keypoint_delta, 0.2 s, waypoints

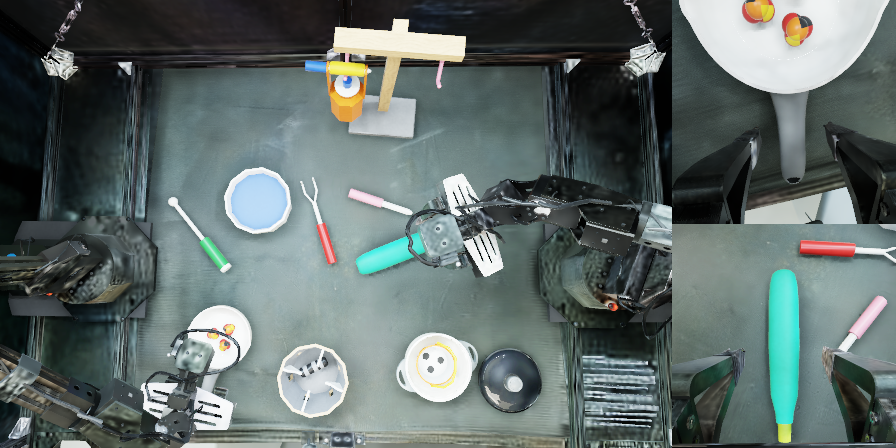R 136 709 53, -50 85 -18, -36 -1 93, 59. L -259 807 -211, 1 100 8, 98 0 -22, 50. Camera 843, -3 99 11, 100 3 0

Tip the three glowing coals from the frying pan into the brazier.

R500500501502500494498500502 L501504501504499502495499502
